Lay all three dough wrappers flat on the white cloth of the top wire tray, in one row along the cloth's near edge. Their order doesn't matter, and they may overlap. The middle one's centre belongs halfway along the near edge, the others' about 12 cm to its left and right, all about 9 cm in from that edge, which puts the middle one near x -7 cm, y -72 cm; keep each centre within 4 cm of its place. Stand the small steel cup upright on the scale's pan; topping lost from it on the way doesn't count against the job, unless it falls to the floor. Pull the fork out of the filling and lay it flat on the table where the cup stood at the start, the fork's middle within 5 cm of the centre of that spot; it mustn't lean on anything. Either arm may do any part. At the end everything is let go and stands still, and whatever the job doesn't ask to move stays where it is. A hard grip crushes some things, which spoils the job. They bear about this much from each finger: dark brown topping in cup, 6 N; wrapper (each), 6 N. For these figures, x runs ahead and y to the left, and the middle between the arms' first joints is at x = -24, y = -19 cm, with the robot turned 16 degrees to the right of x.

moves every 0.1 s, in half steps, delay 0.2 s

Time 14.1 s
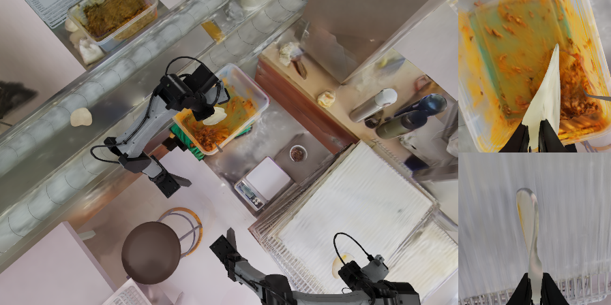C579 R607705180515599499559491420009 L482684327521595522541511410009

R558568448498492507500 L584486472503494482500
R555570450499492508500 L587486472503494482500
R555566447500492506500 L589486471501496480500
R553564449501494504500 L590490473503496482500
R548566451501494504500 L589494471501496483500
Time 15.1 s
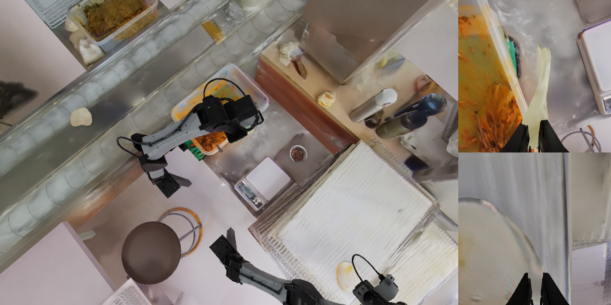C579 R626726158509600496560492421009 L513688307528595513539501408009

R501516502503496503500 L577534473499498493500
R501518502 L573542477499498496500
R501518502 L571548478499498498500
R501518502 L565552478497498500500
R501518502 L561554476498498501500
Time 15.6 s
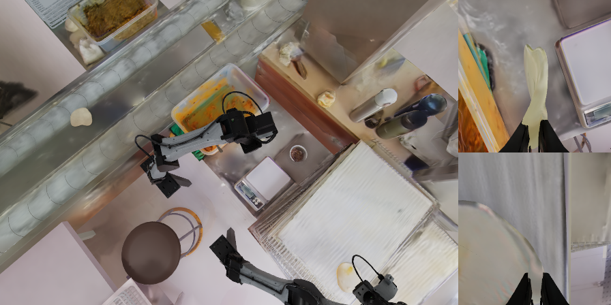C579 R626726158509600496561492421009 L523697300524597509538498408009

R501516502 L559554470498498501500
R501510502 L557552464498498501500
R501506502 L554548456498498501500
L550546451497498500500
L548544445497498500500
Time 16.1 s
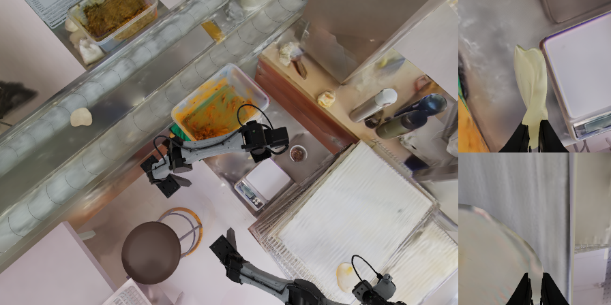C579 R626728158507600497562493422009 L531710292516599505538498407009

L545544442499496498500
L544544441499496498500
L541558438
L543564439498496501500
L543560442
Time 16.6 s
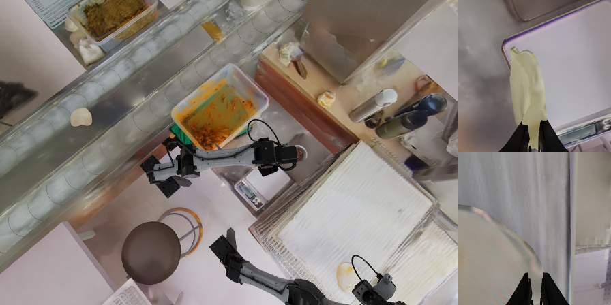C579 R626728158507600498562494422009 L538718280513599502537497407009

L547550441499496496500
L548540443499496493500
L541524459501496492500
L532526467499496493500
L529526475500496494500
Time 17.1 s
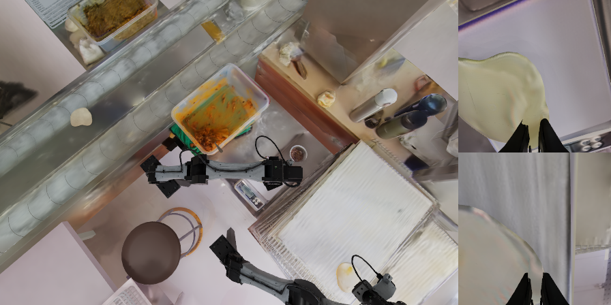C579 R626728158507600498562494422009 L543730267508600501537498407009

L530528474500498494500
L530526480
L523526483
L521520485
L518516487
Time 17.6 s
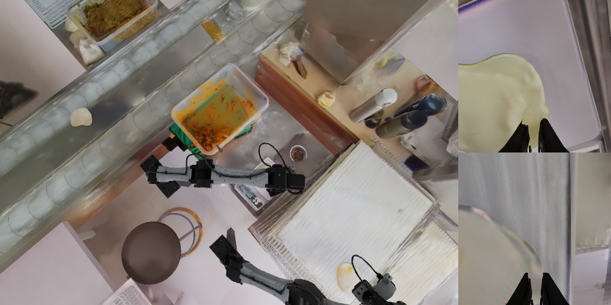C579 R626728158507600498562494422009 L546735262508600500538497408009

L518522490
L516526488500498497500
L515528490
L513526491
L515518493
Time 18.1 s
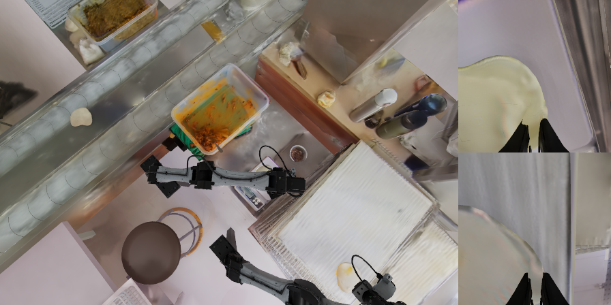C579 R626728158507600498562494422009 L547738259509600500539497408009

L513512497
L511512498
L511512498
L511512498
L509512498
L506510498
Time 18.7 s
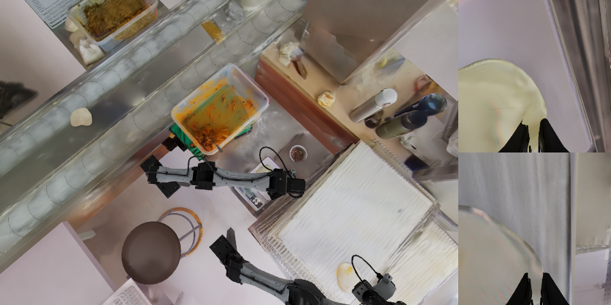C579 R626728158507600498562494422010 L548739259509600500539497408009

L503506500
L501504502
L501504502
L501504502
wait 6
R500500500500500500518 L500502503501500502519
R500500500500500500518 L501502502501500502519
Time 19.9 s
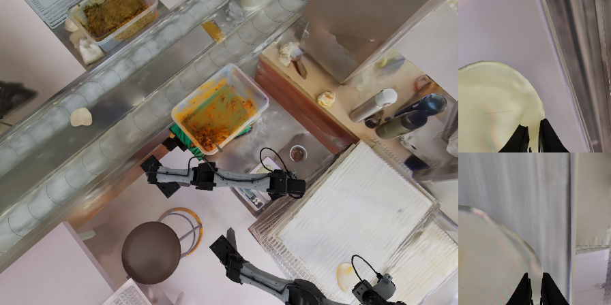C579 R626728158507600498562494422010 L549740258510600500539496408009

R497500500501500502512 L497502503501500502511
R494500500 L495502504
R496500501 L493502504
R496500501 L493502504
R496452501499500490500 L494454505499500493500
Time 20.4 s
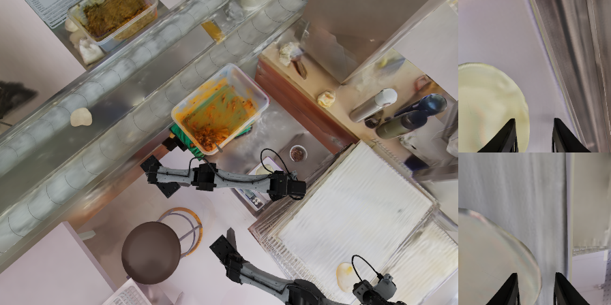C579 R626728158508600498562493422027 L550740257511599500538496408027

R496406501497500479500 L497406505498500483500
R486394517497502479500 L483386517499496480500
R473384533498504476500 L472366532497492479500
R469392537496504477500 L472362538499490477500
R462418554497504481500 L472370548498486476500
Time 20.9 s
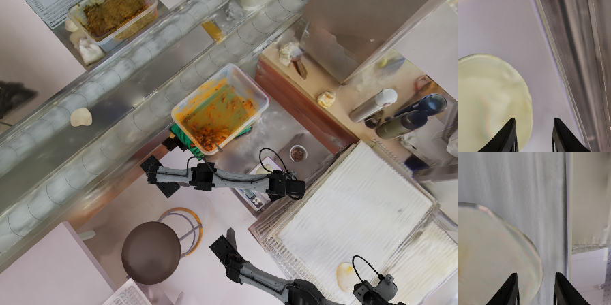C579 R625723159510599498561492421027 L546736258510600500539496408027

R467444563497504484500 L462392554500484482500
R465462567497508490500 L447410558498482489500
R480464547497508487500 L465422546500486487500
R480458544495508485500 L464418547500486487500
R473458545495510485500 L458416547500486487500
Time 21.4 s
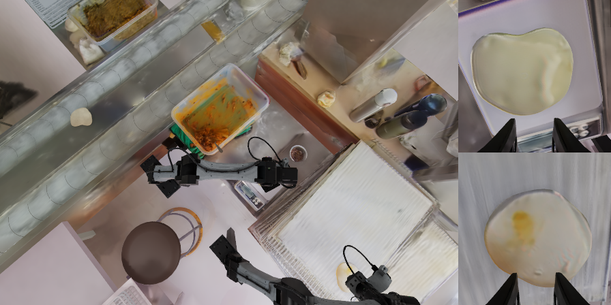C579 R615718170509600499561494421027 L538724268513599501547495412027

R463456555495510485500 L444414554500484487500
R474456546494508484500 L457416545500486487500
R474456546497508484500 L455414546500486487500
R473462545495510485500 L453418546500486487500
R478464535497510487500 L456430535501488489500
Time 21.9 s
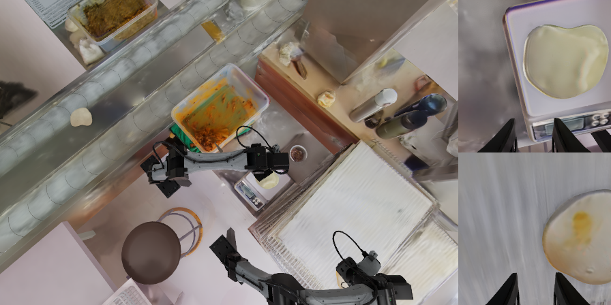C579 R607718181506600498559495419027 L530716278514599503555495417027

R473464545497508487500 L447426540499486490500
R468464549497510487500 L444424543499486490500
R472466535497508487500 L453434535501488492500
R468464543498508486500 L445434540501488492500
R465466546500510487500 L437436541501488492500
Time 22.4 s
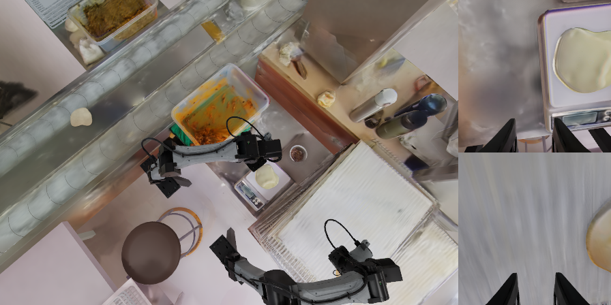C579 R600718191503600498557496418027 L522711287513599504563495422027

R473466536500508487500 L447442530501490492500
R471466546500508487500 L442440534501490492500
R464468547499510490500 L439442537501490492500
R452472557498510491500 L424448544500488494500
R447472564499510493500 L418448549500486494500
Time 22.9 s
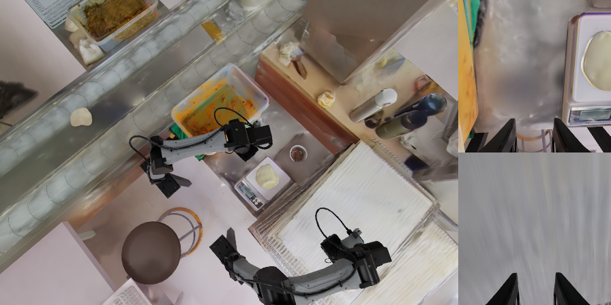C579 R594718199503600498554497416027 L514707294512599505569495428027

R446472563501512492500 L417450545500488494500
R446472560501514492500 L419454541502490493500
R446472560502514493500 L418462539500490494500
R446472560502514493500 L416466538500490494500
R446474560502514493500 L419470538500492494500
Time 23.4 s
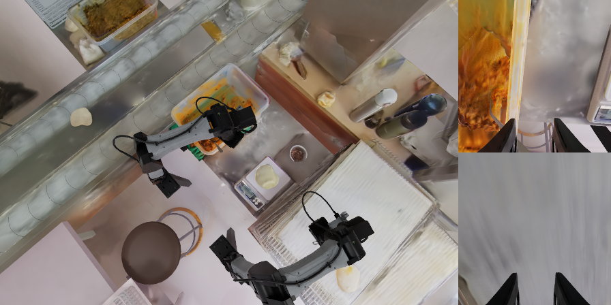C579 R583719215499600497552498415027 L498704306508600506578497437027

R444476561503514495500 L419472535502492493500
R444476561503514495500 L422472533502492493500
R444476561505514496500 L422472533502492493500
R446478563505514496500 L427472534502494493500
R447480564505514496500 L424474534503494495500
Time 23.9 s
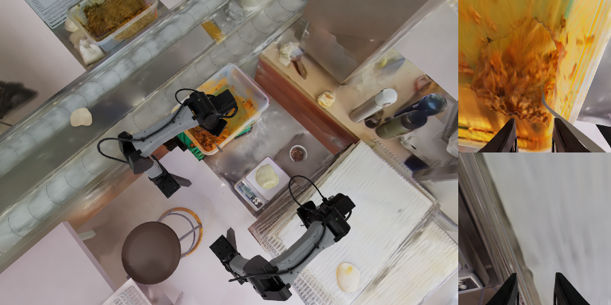C579 R572719229497600497548499413027 L483705317504600506584500447027

R451484569505514496500 L422476533503494495500
R454488572505512496500 L424476531503494495500
R455496570503512497500 L424476531503494495500
R454498569504514499500 L425476530505494496500
R455504568505514496500 L424478528505494496500
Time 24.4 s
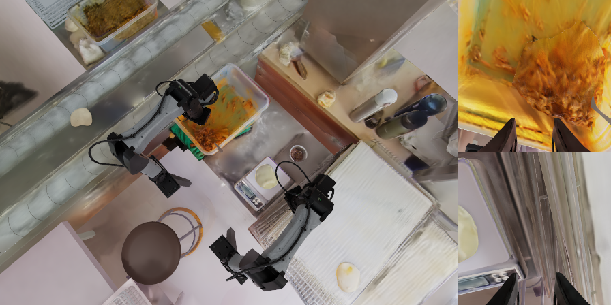C579 R561719241495600497545500411027 L469705326501600505589501455027

R455508568505514496500 L424478526505494496500
R460518566505512493500 L422478523505494496500
R464526568506512492500 L422478520505494496500
R482516550508510491500 L421480515506494498500
R498504531508508491500 L421482513507494496500
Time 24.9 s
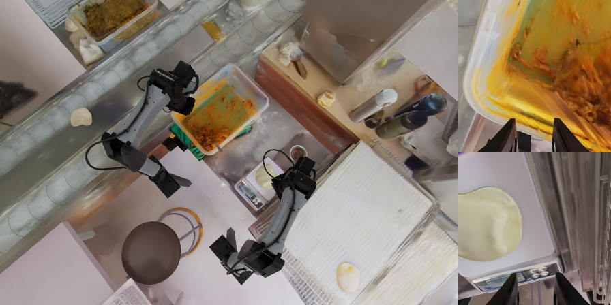C579 R550724253491599495541499409027 L453707334499600504593502464027

R509494513506506492500 L420482508507494496500
R510492505503504492500 L421482510509494495500
R510492505503504492500 L421482510512494495500
R510492505503502492500 L423482508513494497500
R508492503503502492500 L422484504513494497500
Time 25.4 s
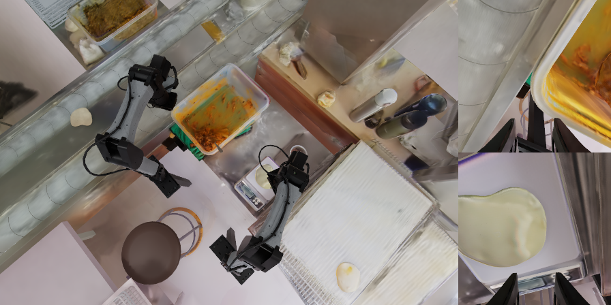C579 R547726258491600498538501408027 L435709338497600501597503474027

R506492500502500493500 L422484504513494497500
R504492499 L422484501513494497500
R502492499 L423484503514494498500
R499492498 L425486502514496498500
R497492500 L423486503513496500500
